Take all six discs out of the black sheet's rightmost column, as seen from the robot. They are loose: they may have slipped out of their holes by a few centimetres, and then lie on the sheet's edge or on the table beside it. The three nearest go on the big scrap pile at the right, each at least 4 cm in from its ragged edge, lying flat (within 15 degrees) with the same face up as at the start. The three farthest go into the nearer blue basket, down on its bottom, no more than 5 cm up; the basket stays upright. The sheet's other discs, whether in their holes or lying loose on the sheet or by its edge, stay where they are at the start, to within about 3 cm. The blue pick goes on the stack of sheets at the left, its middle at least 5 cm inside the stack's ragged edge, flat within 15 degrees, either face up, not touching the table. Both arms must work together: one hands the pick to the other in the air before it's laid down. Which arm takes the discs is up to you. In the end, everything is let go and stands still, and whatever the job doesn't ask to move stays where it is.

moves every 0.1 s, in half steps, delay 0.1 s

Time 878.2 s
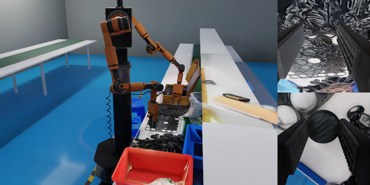C520 R525713647498600502562503421033e463617604 L579706736481587454592499462037e539585797 E500552

R478512332500472500500e466448384
R480498334498472500500e466442392
R486488348498476498500e470440406
R492486378498482496500e476448428
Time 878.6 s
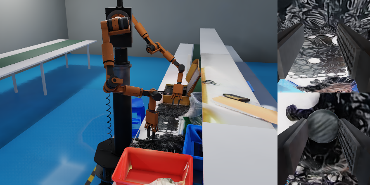C520 R521714614499600501577502437033e457607584 L579706736481587454592499462037e539585797 E500552

R494488426498490498500e486466456
R498494470e496488484
R500500496
hold
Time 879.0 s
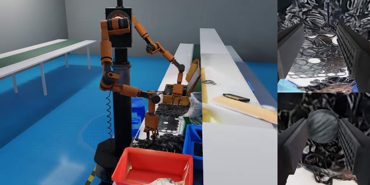C520 R520712603499600500580500440033e454602576 L579706736481587454592499461037e539585797 E500552

hold
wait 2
R500510500
R500522500
R500524500
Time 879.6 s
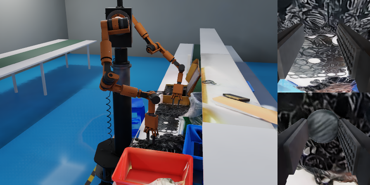C520 R520714604499600500580501440034e454602577 L579706736481587454592499461037e539585797 E500552

R500524500
R500522500
R502518502
R502510500500500500512
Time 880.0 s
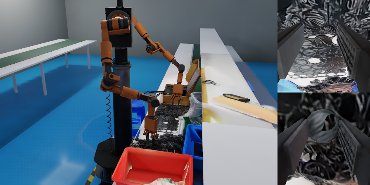C520 R520719604499600500580501440034e455604578 L579706736481587454592499461037e539585797 E500552

R500502500500500500512
R500500500500500500509
hold
hold
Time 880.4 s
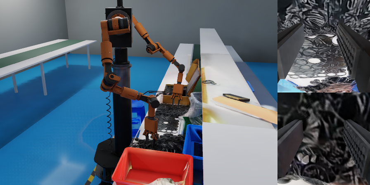C520 R520719604499600500580501440044e455604578 L579706736481587454592499461037e539585797 E500552

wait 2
R500488500
R500474500
R506438520
R510408538
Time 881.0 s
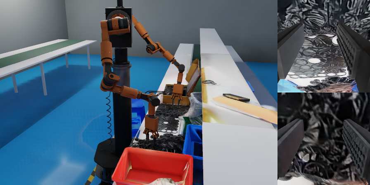C520 R520712606499600500580501440044e455603577 L579706736481587454592499461037e539585797 E500552

R504446522
R502490502
hold
hold
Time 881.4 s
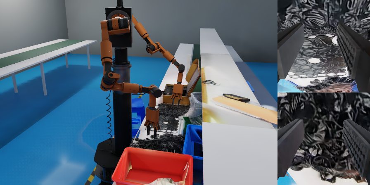C520 R522704609500600501580501440044e456604578 L579706736481587454592499462037e539585797 E500552

hold
R504508514500498500500e504510512
R516526550500490500500e518534542
R532544600502482500500e536558580
R544550646502474500500e550572616
R548544674502468500500e560570638
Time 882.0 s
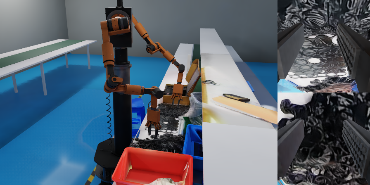C520 R527713627499600500587501451044e462611592 L579706736481587454592499461037e539585797 E500552

R548530682502464500500e562556644
R544516676500466500500e558542640
R534502646500472498500e544524614
R522496592500482498500e526512570
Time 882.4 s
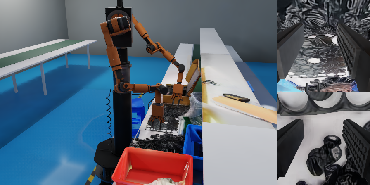C520 R536716663499600501597501474044e472621616 L579706736481587454592499461037e539585797 E500552

R508498536502494500500e510504526
R502500506
hold
hold
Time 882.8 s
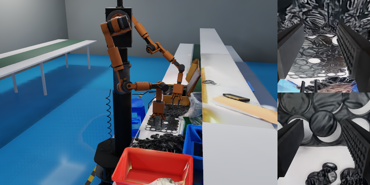C520 R537716667499600501597501477044e475622623 L579706736481587454592499462037e539585797 E500552

hold
R500508500
R498514498
R498512498
R500512498
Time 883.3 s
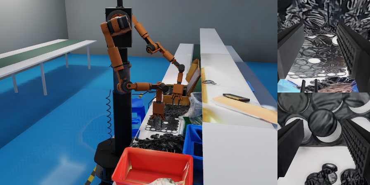C520 R537718666499600501597501476044e475622623 L579706736481587454592499462037e539585797 E500552

R500512500
R500510500
R500510498
R500508500
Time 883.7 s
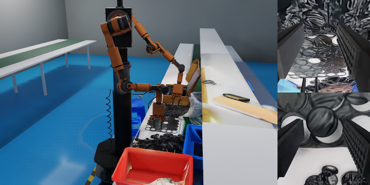C520 R537720665499600500597501476044e475622623 L579706736481587454592499462037e539585797 E500552

hold
hold
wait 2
R500504502
R500506506
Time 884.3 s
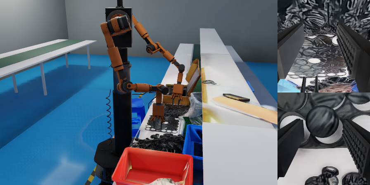C520 R537721665499600500597501476044e475622623 L579706736481587454592499462037e539585797 E500552

R498508508
R498506506
R500506502
R500508500
